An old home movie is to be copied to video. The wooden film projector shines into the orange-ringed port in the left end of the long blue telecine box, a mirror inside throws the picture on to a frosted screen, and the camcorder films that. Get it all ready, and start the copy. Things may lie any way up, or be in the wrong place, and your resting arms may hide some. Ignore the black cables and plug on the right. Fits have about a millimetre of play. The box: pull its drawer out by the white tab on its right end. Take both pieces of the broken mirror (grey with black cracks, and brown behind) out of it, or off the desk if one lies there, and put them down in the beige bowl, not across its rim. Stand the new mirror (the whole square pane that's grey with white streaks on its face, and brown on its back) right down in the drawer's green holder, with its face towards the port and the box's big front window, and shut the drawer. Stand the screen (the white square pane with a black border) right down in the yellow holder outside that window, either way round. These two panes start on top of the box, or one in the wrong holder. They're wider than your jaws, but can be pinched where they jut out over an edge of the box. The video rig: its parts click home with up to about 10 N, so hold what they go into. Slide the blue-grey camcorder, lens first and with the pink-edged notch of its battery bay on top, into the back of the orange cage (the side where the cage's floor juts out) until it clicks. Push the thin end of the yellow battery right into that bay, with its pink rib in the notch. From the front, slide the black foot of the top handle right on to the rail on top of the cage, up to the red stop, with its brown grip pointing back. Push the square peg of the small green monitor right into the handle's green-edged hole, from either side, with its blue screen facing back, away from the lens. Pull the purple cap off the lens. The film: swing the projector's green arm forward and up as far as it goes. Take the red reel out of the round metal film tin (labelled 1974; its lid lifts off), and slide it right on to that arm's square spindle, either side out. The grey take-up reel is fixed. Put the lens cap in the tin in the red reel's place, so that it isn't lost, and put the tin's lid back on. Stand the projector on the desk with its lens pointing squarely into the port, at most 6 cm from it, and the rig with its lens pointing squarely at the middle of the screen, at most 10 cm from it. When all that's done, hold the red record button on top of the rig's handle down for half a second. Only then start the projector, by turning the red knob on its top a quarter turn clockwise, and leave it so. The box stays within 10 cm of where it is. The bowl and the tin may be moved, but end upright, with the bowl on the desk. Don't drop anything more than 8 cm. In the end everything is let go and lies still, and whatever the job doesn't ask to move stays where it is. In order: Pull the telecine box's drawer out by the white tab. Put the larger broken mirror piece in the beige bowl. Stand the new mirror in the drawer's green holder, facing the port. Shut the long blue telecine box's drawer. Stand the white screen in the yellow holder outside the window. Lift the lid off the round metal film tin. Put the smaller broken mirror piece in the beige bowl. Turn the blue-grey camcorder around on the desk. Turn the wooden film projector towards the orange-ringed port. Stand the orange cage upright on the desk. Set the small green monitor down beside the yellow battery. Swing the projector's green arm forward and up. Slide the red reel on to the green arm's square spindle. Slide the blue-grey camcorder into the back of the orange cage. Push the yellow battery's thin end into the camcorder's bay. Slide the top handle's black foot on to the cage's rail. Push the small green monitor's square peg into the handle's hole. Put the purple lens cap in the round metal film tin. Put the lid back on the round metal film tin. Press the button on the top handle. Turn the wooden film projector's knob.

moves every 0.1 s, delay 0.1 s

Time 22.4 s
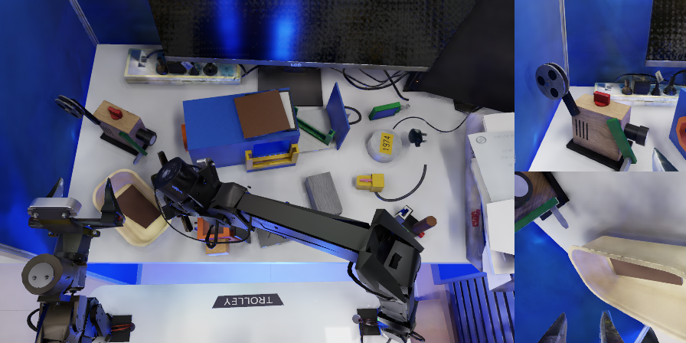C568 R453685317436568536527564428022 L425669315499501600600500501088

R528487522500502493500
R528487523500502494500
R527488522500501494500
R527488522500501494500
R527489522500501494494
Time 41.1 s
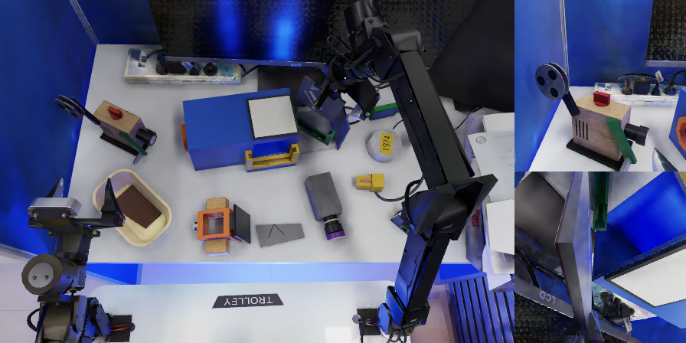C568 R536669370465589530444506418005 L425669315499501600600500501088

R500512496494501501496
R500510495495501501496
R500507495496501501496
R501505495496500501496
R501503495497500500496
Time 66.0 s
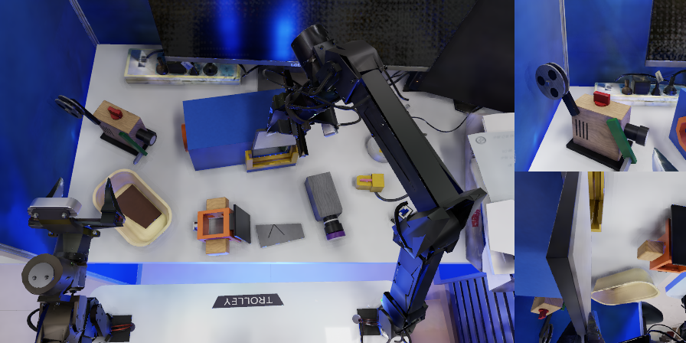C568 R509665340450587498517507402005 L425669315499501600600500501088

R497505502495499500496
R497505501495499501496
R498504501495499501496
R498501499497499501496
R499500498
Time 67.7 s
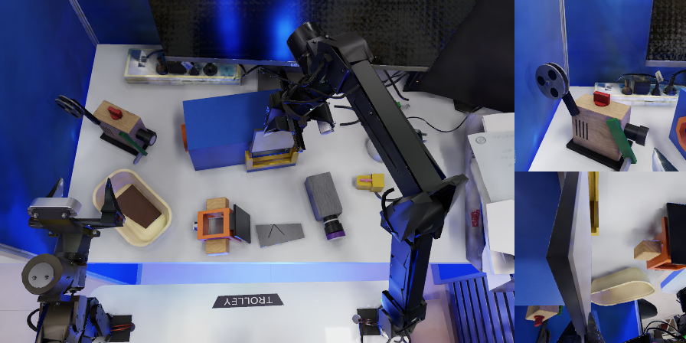C568 R508669341450586490518500402005 L425669315499501600600500501088

R500503501
R500504501
R500506500
R500505501
R502503501
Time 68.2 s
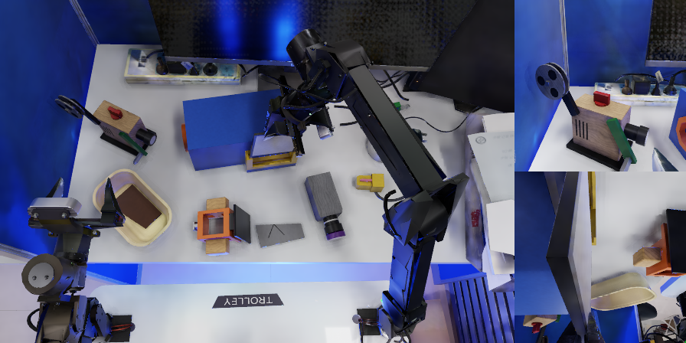C568 R508672340450586490518499402005 L425669315499501600600500501088

R504502502
R501502501501501498496
R497503500501501496496
R496505500502501493496
R496506501502501493496
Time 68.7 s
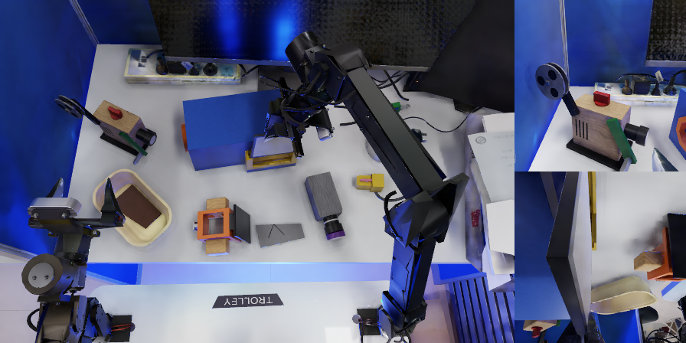C568 R508673340452587491518500402005 L425669315499501600600500501088

R498507501501501494496
R499508501500501496496
R500509501
R499510501
R499509501
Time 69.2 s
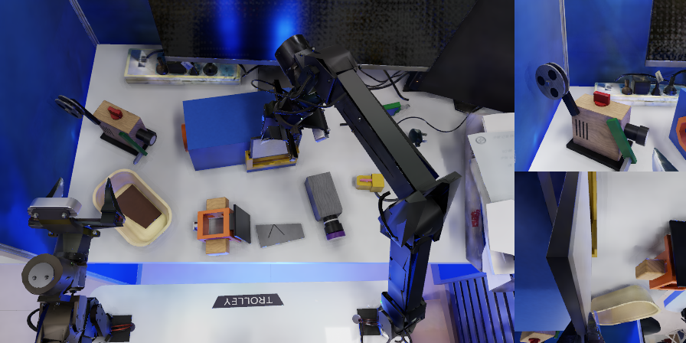C568 R507676340456590492518500402005 L425669315499501600600500501088

R499508501
R500509501
R500509501
R500508501
R500507501
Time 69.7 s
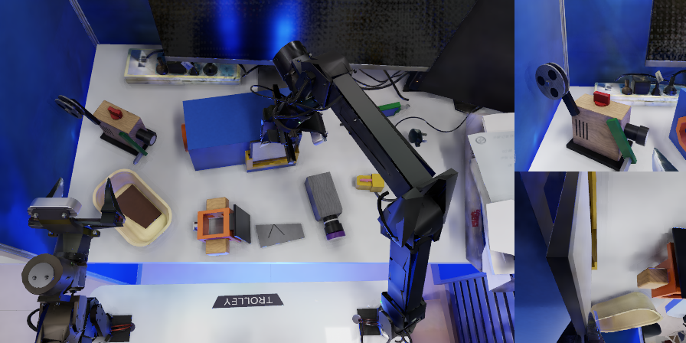C568 R507680340457590492518499402005 L425669315499501600600500501088

R500507501
R500507501
R500507501
R500507500
R500506500
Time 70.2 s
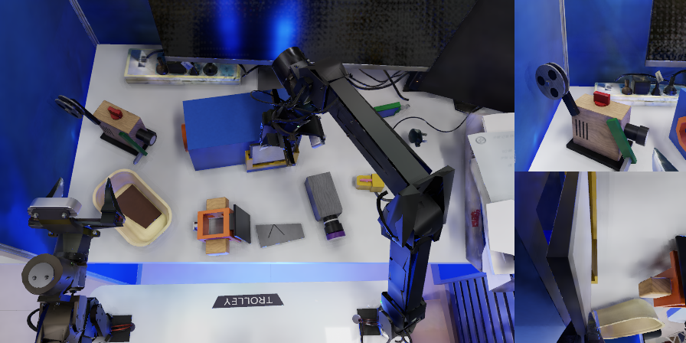C568 R507684340457590491518499402005 L425669315499501600600500501088

R500506501
R500506501
R500504500
R500503501
R500503501
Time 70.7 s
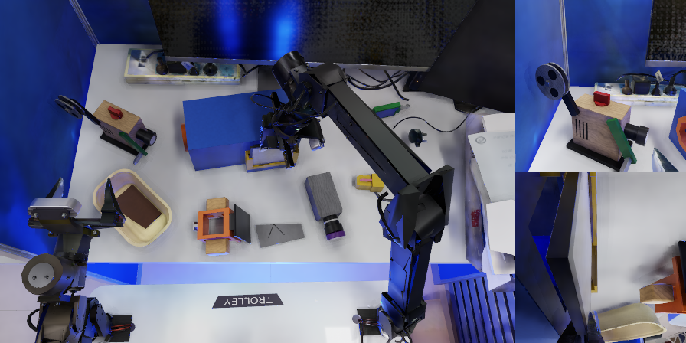C568 R507686340457590492518500402005 L425669315499501600600500501088

R500503501
R500503501
R500503501
R500503501
R500502501
R501502501
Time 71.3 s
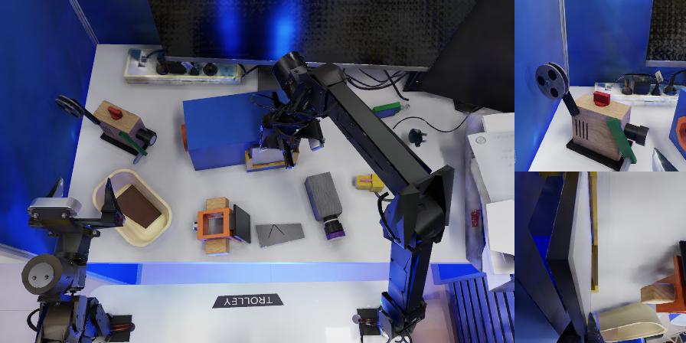C568 R507686340457590492517500401005 L425669315499501600600500501088

R501502501500500499514 L504493501494504501500
R500502500500500499507 L508486502487509502500
L515484503484512503500
L520490504483513503500
L524494504483513504495
L527493504483513505495
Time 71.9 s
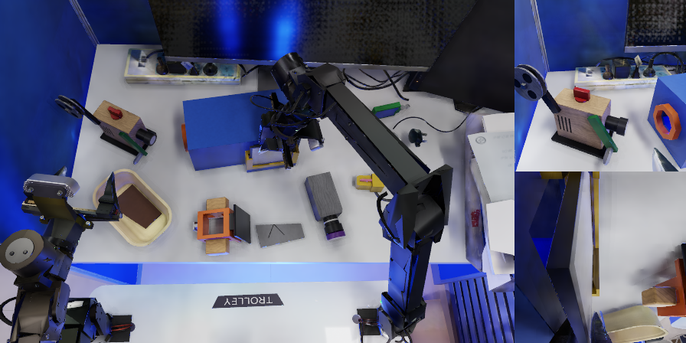C568 R507687341457590493517500402012 L430662317512521597599501487087

L530495504484513506500
L530496504484512507500
R507486501 L533499504485511508500
R514473502 L535499503485511508500
R511479501 L520502501491506505500
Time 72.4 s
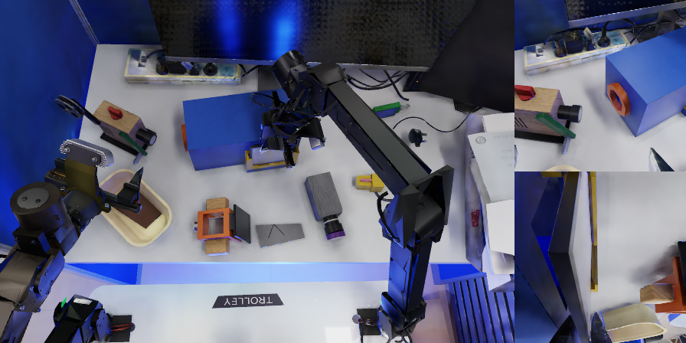C568 R508684341458590492517500401012 L447659320530546583593503464083

R515487499500500500506 L520503501492506505495
R519490498500499500506 L528503502490508507495
R518489500 L525502501491507505500
R524491501501499496514 L520503500492506505500
R530492502502497492514 L523504500492506505500
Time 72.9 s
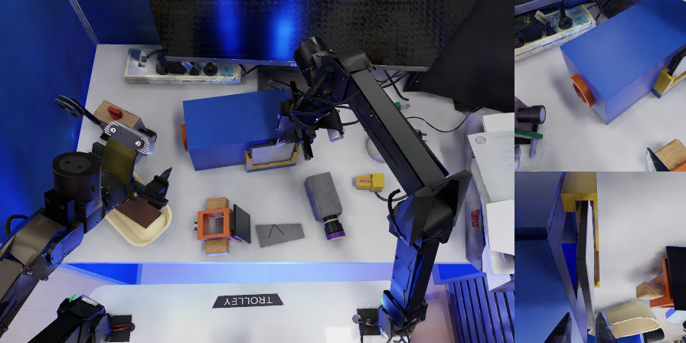C568 R516679342459591493516499401021 L460660322536561571588505452079

R539493504503497489507 L527505499492507506500
R529496502502498492500 L517504499494504504500
R528500502502498492513 L517504499494504504500
R532501503503497491513 L522505498493506506500
R540501505503498488506 L528507497492508506500
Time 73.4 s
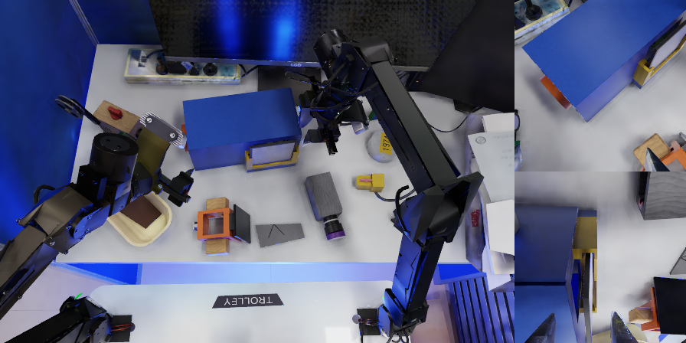C568 R530678345472596494519500402040 L471662323537571560582506443079

R530500502502498491500 L518506497494505505500
R528503502502498492512 L517507497495504505495
R532505504503497491512 L522508496494506506495
R539508506503498489506 L527510496493507507500
R528505505503498492500 L517507496494505505500
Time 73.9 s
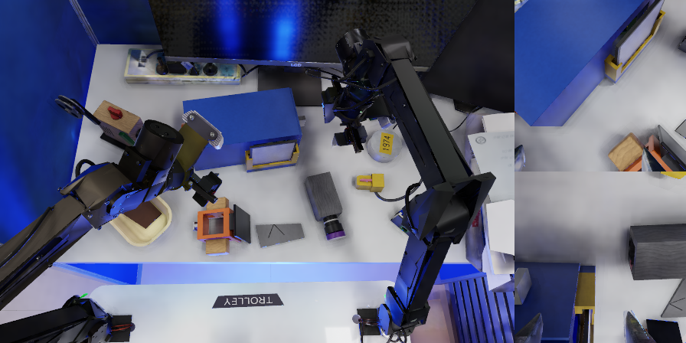C568 R546681347486599497521500402054 L484666322537579548574506433075

R526506504503498492512 L516508495495505505500
R531509505503497491512 L521510494494507506500
R538512507504498489506 L527513492493508508500
R528507505503498492500 L517509493495506506500
R526508506503498492511 L515510492495506506500
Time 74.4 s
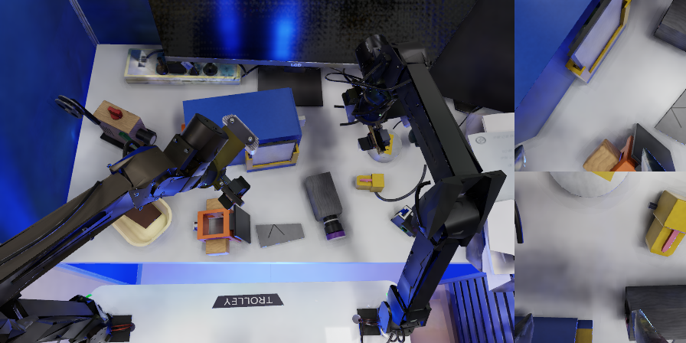C568 R560686350500600500523500403065 L495671320535586537566505425075

R529512506503497491511 L519512491494507507500
R536517506504498488506 L524516489494509508500
R526510505503498491500 L514511491495506506500
R524511507504498491512 L513511490495506506500
R527516507504498490512 L517513488495508507500
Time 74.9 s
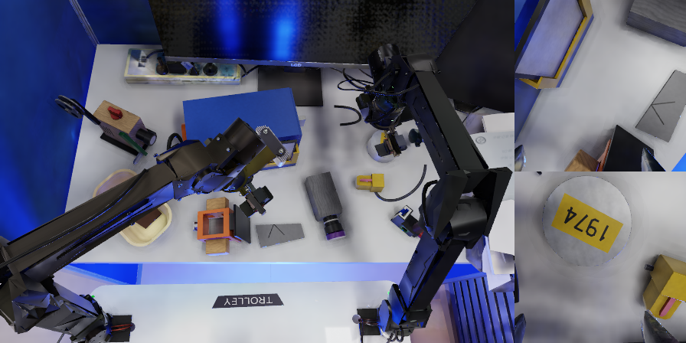C568 R572693352513599503526500404078 L505677318530592527558505419075

R533521507503498488507 L520518485494509509500
R525512506503498491500 L512512489495506507500
R513505504502499495500 L511514487495507507494
R504501502 L515519483494510509494
R502500501 L515520482494510509500
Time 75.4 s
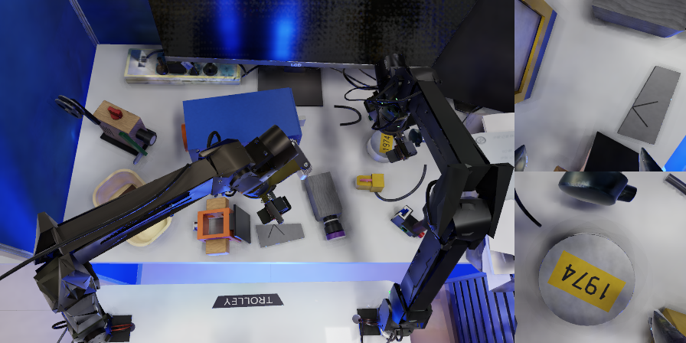C568 R581700354523597507528501404087 L514684313523596517548504412071

R503500500 L512521479494510510500
R503500500 L510521480495509510500
L508521480495509510500
L502512488497506507500
L499508490498505505500
